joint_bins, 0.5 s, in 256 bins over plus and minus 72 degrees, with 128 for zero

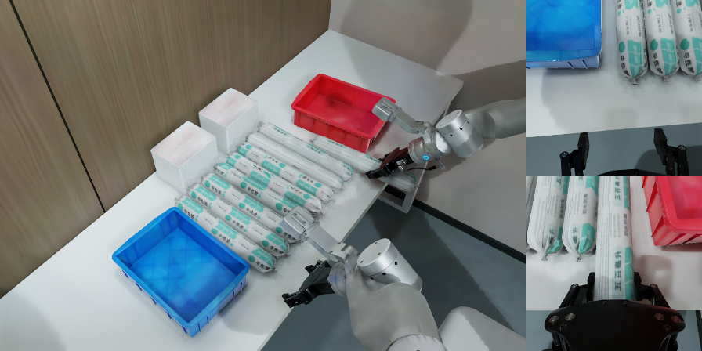R joints 47 40 -71 -90 95 23 -52, 524 -167 41, 60 1 -80, 3 -100 1, 42. L joints -77 58 106 -110 -115 9 48, 468 241 96, 58 0 -81, 0 -100 0, 69. Camera 243 628 919, 42 -51 -75, -78 -63 -1

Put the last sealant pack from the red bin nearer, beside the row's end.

124 128 125 129 117 117 133 0 128 128 128 128 128 128 128 254
